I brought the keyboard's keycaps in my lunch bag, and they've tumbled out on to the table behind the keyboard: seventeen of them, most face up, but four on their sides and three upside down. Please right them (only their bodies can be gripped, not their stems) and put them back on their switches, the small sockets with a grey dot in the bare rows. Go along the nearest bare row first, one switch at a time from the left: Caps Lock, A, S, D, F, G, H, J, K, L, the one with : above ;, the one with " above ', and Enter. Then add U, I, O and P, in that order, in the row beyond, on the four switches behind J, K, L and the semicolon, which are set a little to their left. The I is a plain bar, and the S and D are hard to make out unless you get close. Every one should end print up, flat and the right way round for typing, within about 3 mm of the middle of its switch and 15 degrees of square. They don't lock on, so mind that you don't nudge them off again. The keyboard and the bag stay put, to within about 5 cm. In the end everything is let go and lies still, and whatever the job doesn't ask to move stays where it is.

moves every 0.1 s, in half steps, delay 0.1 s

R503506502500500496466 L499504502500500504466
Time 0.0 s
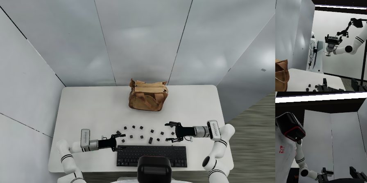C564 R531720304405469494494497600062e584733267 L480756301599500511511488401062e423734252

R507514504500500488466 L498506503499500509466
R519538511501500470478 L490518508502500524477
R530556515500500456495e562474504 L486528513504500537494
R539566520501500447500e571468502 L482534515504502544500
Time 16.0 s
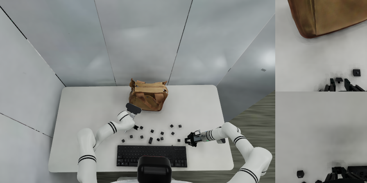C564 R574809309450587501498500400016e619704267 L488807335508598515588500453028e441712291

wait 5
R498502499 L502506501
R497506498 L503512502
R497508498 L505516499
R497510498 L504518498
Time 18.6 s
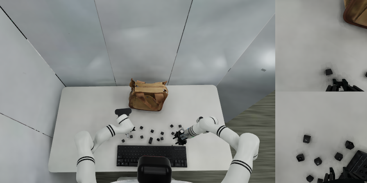C564 R554806310467594490543506410027e607698282 L480808327499599511599499516016e438715287

R401498502503436488500e380520555 L438500455500402504500
R397500498499436490500 L439500453501404505500
R412502495498448492500 L444504453503408506500
R422504491499458495500 L447508455505412507500
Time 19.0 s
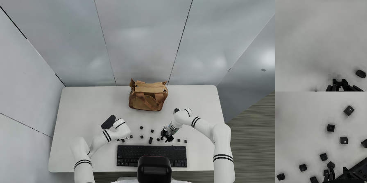C564 R536806312482597481577502437027e584701293 L467808318488599507562501579016e433720282

R457506491498476496500 L465508468504442505500
R477504491497490501500 L482506480503470502500
R496502495 L495502493502486501500
hold
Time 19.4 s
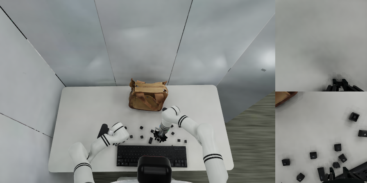C564 R529807311487597478586500449027e570702294 L460809312483598505529500596016e432724277

R498500496
R498500496
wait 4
R499508497 L502502501
R499514495 L502506501
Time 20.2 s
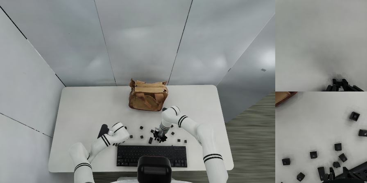C564 R529807311487597478586500449027e570703294 L460809312483598505528500596016e432725277

R498518496 L502508501
R498518499 L502508501
R501516498 L500506500
R503512499 L500506500
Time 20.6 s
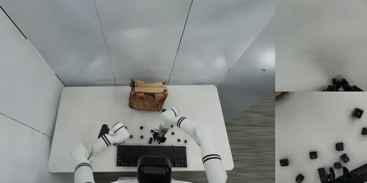C564 R528810310486596477586500449027e569705293 L461811312483598505527500596016e433725277

R503508502501498498483 L498504499501502498514
R503506502501498498483 L499502497501502498512
R501502503500498500488 L497502498500500500509
R502502504500500500495 L497500501
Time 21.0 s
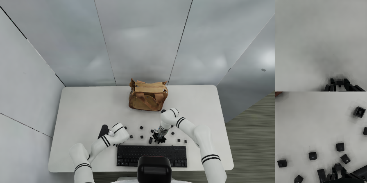C564 R528812309486596477586500449016e568706293 L461811312484599505528500596027e432725276

R502502504501500498495 L497500501
R502500504501500498495
R503502502501498498504
hold
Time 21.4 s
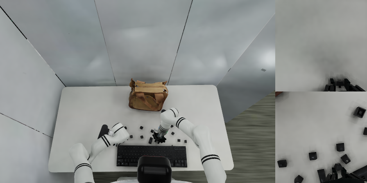C564 R528812309487596477586500449016e568706293 L461811312483598505528500596027e432725276

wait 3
R503488502500502500500 L500488500
R503476502 L500478500
R518458506503522499500 L504466509498510499500
R531448507504542498500 L509460517497520498500
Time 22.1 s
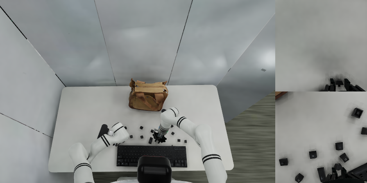C564 R528808309486596478585500447016e571703293 L461808312483599505529500596027e432724277

R558468520504562498500 L522472538496544495500
R566488522503574499500 L533490554494564494500
R567514516500574500500 L539498564494572494500
R560528516501572503500 L542498564497576494500
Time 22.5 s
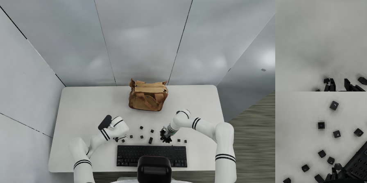C564 R537804311479597487553500415016e589698292 L465804320488599506563503578027e433719283

R542530508499548502500e551526468 L543506562500572493500
R524524502499526502500e528528477 L540516558499568495500
R505512499499512502500 L529518538498546496500
R500504496 L523514520500524496500
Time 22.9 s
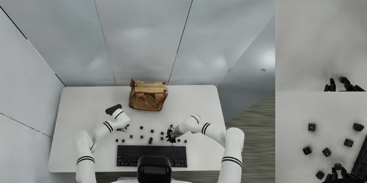C564 R545809313476597494525500403016e598701287 L472806332495600508593501537027e438714289

R496498500 L510508506501510498500
L507504500
L506502497
L505500499
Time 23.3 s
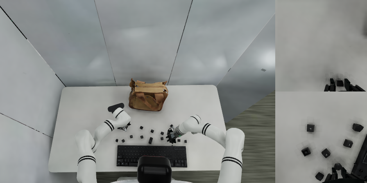C564 R545809313476597494524500403016e599701287 L473808334497600509595500531027e440713289

L503500499
L503500499
L503502499
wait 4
R498502499 L502506501
R499506497 L503512499
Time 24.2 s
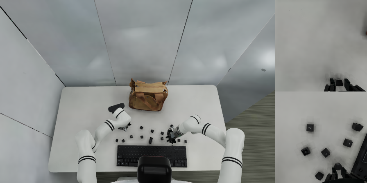C564 R545809313475597494524500403016e599701287 L474808334497600509595500530027e441714289

R499508497 L503514499
R501510498 L502516501
R503510499 L500514500
R503508499 L501510498
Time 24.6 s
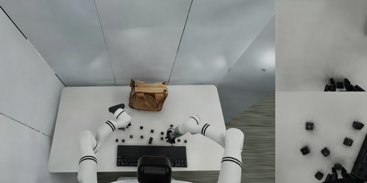C564 R544810312475597494524500403016e598702287 L474811334497600509595500530027e442714289

R503506499500500500514 L501506498498500499481
R503506499500500500513 L498504499498500499481
R503504499500500500509 L501500498500500500488
L503500499500500500493
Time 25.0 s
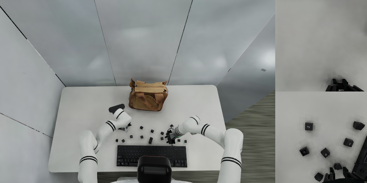C564 R544811312475597494524500403027e598703287 L474812334497600508595500530016e443715289

L500500500500500500493
L498500499500500500493
hold
hold
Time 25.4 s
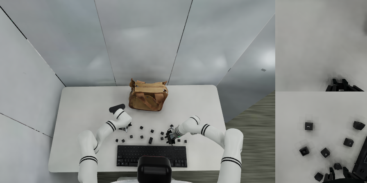C564 R544811312475597494524500403027e598703287 L475812334498600509596500530016e443715289

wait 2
R503492502498500503500 L503492495500492500490
R503482502499500506500 L509482489500482500490
R510472506496502514500 L523472472498454499490
R513466505493500524500 L537468457498430499490
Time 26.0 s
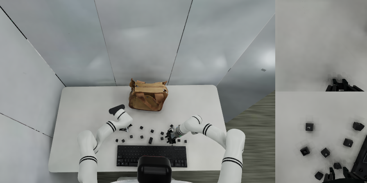C564 R544809312471595493525500403027e600703286 L476809332497600508591500542016e443715289

R522484506492502525500 L548480445498422499490
R518500501491502527500 L556494440498418499490
R507506495493502519500 L554500439497416501490
R498504492496502511500 L555500437499418502490
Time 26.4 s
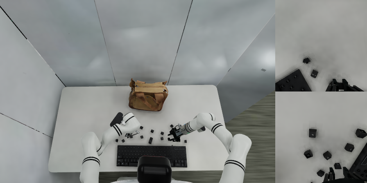C564 R548806314455589489525501403027e604706281 L485806321493600504548500587016e447718287

R495500497497500505500 L548510449502432501490
L541520457500448500490e532510493
R493498500 L521520475499472502490e515498502
R495496501 L512514491500494500490
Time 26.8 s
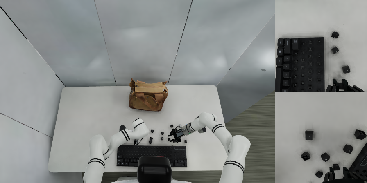C564 R549807313452587488524499403027e603708281 L493808312491600500504500600016e455722285

R496496502 L505508499
L504504498
hold
hold
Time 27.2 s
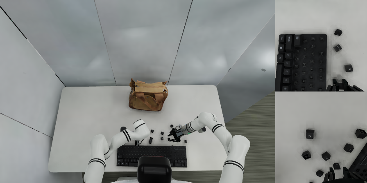C564 R548807314452587488524500403027e603708281 L493810311491600500502500600016e456721285

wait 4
L502502501
L503504499
L503506499
L502506501
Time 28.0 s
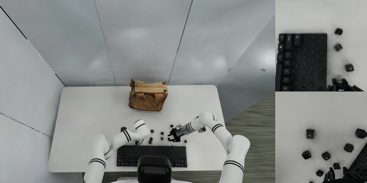C564 R548807314452587488525500403027e603708281 L494810311491600500502500600016e456721285

L502506501e497486512
L500504500e496484514
L497500505500500500514
L497498505500500500513
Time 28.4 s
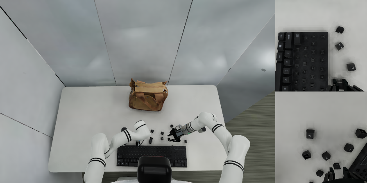C564 R548807314452587488525500403027e603708281 L494812310491600500502500600017e456720286

L501498503500500500510
hold
hold
hold
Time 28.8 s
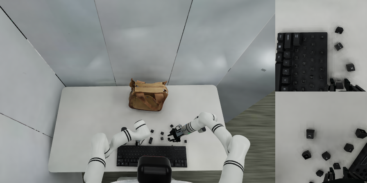C564 R548807314452587488525500403027e603708281 L494811311491600500503500600027e455720286

hold
L492490502499500497500
L486482501500502493500
L460474502496506484500
L441470502492510474500
L420482506492510470500
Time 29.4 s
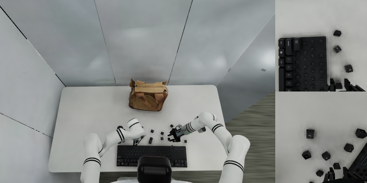C564 R548807314452587488525500403027e603708281 L490807311501600498508502600027e445720285

L422496503494510466500
L420502502494508466500
L423502501494508466500
L425500502494508466500
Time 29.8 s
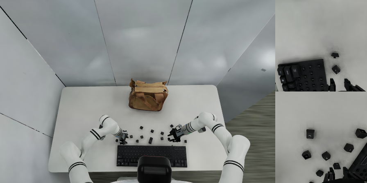C564 R548807314452587488525500403027e603708281 L476805311524597492520503598027e424719278

L427500502494508466500
L441502502497506470500
L453504501495504476500
L478504499496502486500
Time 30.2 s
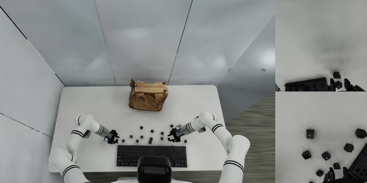C564 R548807314452587488525500403027e603708281 L461806312544589487528500596027e416717273

L497502501
L507500500
L504502498
L504500498
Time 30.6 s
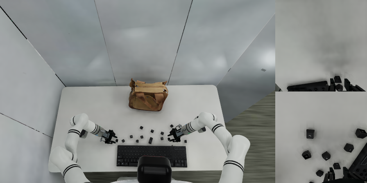C564 R548807314452587488525500403027e603708281 L459806312547587486528500596027e417717274

L504500498
L504500498
hold
hold
hold
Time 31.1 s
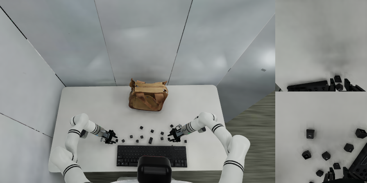C564 R548807314452587488525500403027e603708281 L460806312548587486528500596027e417717274

hold
R498506496 L503502499500498500500
R496514495 L504502500500496500500
R496518495 L506502501501494498500
R498520496 L506502501
R498518496 L504506500
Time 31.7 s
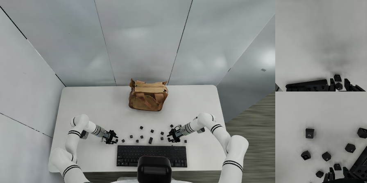C564 R547809314452587488525500403027e602710281 L461807312549586487526500597027e417718273

R498514496 L503510502
R499508497500498500482 L503514499
R503506499500498500482 L504516500
R501502498500500500489 L503514499
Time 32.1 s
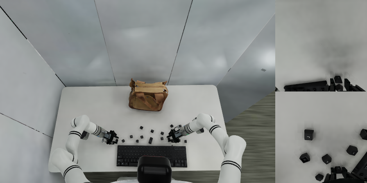C564 R547811313452587487525500403019e600711281 L462809312549586487525500597027e418718273

R500502500500500500495 L502510501
R503502499500500500495 L502506501501500503482
R503502499500500500495 L502504501501500503482
R501502498500500500504 L500502500500500500488
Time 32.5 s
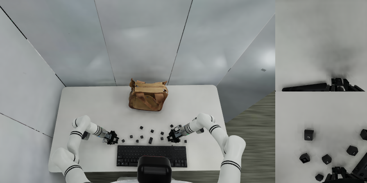C564 R546811313451586487525500403016e600711281 L462810312549587488525500597019e419719273

L497502498500500500494
L498502499500500500494
L497502498500500500494
L497502501499500502504
hold
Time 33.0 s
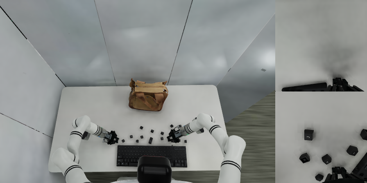C564 R546811313451586487525500403016e600711281 L462810312549586488525500597016e419719273

hold
hold
hold
R500496500507492500500 L499492502508506498500
R500490500515486502500 L501484503515514497500
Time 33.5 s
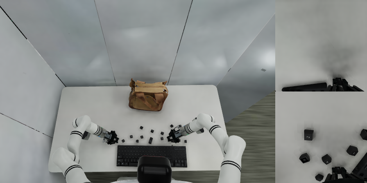C564 R546811313451586488526501404016e601711280 L462810312549586488526499597016e418719272

R503484502539466504500 L502474508538536494500
R509480505560446508500 L505468515561556491500
R513488505570438504500 L504480514570562495500
R515496506574438499500 L502494513573564498500
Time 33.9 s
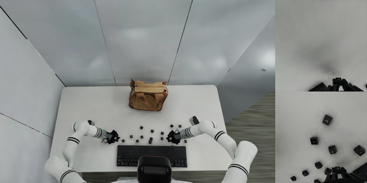C564 R546808312450586500554532422016e610710273 L464806314550587501555467577016e412720263

R508498502577436494500 L506498513574566504500
R509500501575438491500e535520421 L508498514575564507500
R506498501575438486500e525524422 L512496512576564512500
R504500500577442483500 L510498511575560514500
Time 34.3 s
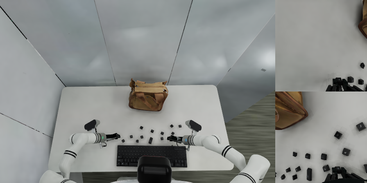C564 R547808313448582524582556485016e619712259 L464805317552582523582444513016e409724249

R502498497576442477500 L512496512575560518500
R504498500576444473500 L512496512575556523500
R502498501574448469500 L516504512573550526500
R500502500569452469500 L515516511570546527500
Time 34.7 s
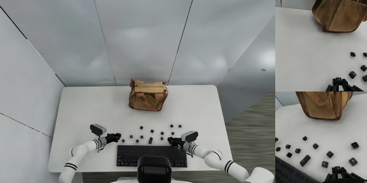C564 R548808313448572545582529549016e621715246 L466806320554572543580472447016e411727236

R497504498547470479500 L512516507545528517500
R500504500525486489500 L508510507524512507500
R498498503511494497500 L506500506511504502500
L502496504
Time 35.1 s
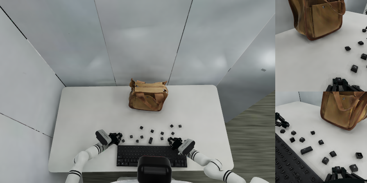C564 R548809313447565555572501569016e619720238 L467809321554565553569501428016e417732230

R500498504 L502494504
R501498505 L502494504
R502498504 L503494502
L503494502
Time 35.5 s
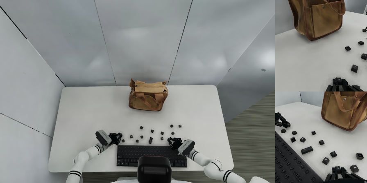C564 R547808313447564555572500570016e619720238 L467809321554565553569501428016e417732230

L502496501
hold
hold
hold
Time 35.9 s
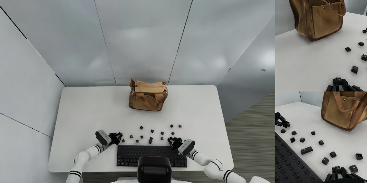C564 R548808313447564555572500570016e619719239 L467809322555564554570501428016e418732230

R500504500 L502502504
R498508499 L506504506
R497508501 L506506506
R494508503 L504506505
R495506504 L502506504
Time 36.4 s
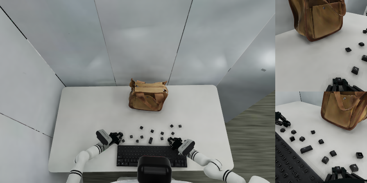C564 R548810313447564555572500570016e619720239 L468809322555564553570500428016e418732231

R495504501 L502504504
R497502501500502500514 L501502503501502498514
R498502499500502500512 L501500503501502498513
R498502499500500500509 L501500503500500500509
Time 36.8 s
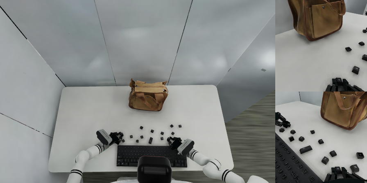C564 R547811313447564556572500569022e618721239 L468810323555564553569500428023e419733231

hold
hold
hold
hold
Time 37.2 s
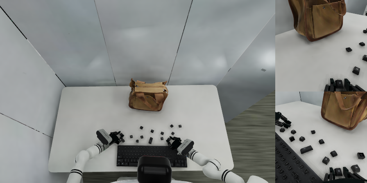C564 R547811313447564555572500569027e618721239 L469810323555564553569501428027e418733232

R502488501 L500490500491494499500
R502476501 L501480498485490498500
R506464510502502501500 L497476501477484500500
R508478507 L491482499472478500500
R508474514502502501500 L495476501466474503500
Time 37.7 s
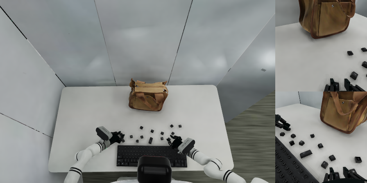C564 R547805315447563556573500569027e620719238 L470806323552570549577487438027e414730234

R505482507 L494486499471478502500
R513490540508504507500 L491490507465466505500
R522500566512508512500 L491502499442444503500
R525498589516510512500 L503496506443436506500
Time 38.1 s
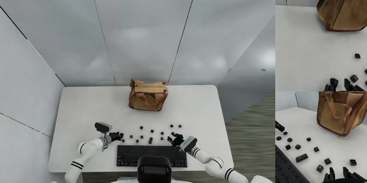C564 R550804320447560560575501566027e620718241 L468805322540583538590472468027e415730242

R517504586516508512500 L504496505447432511500
R505510559511504509500 L504496500452430514500
R492504533509500505500e476522518 L503496502455428518500
R489502510e486516501 L505506503461430519500
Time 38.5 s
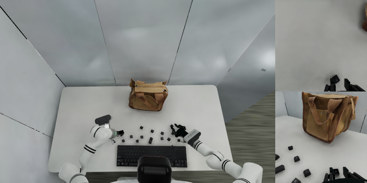C564 R555806334447551568579500561027e617719252 L467805321517597518593478530027e426732261

R495502501 L507512504466432522500
L506514501478456517500
L510510503489478510500
L503506502495490504500
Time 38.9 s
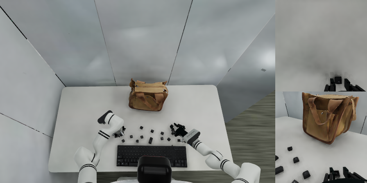C564 R554806335447550568579500562027e615721252 L468807322501600501574499567027e440729276

L503500502
hold
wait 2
R499506502 L502504501
R496512502 L502508501
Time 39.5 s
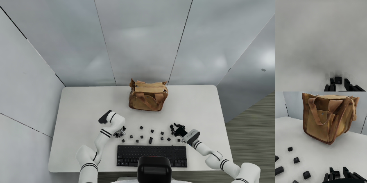C564 R554806335447550568579500562027e615721252 L468808322500600499572501569027e442728277

R493516505 L502510501
R491516507 L502512501
R491512507 L502510501
R491508504 L500506500e486494504
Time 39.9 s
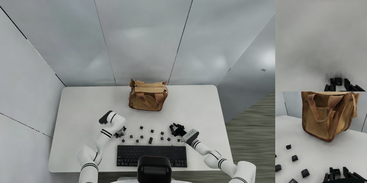C564 R554810336447550568579500562027e612723254 L468810322500600499572501569027e442728277

R495504501499500502482 L499502502503500499478e484492504
R497502501499500502482 L495500504503500499478
R499500502502500501488 L495500501500500500487
R499500502500500500494e498506492 L497500501500500500492
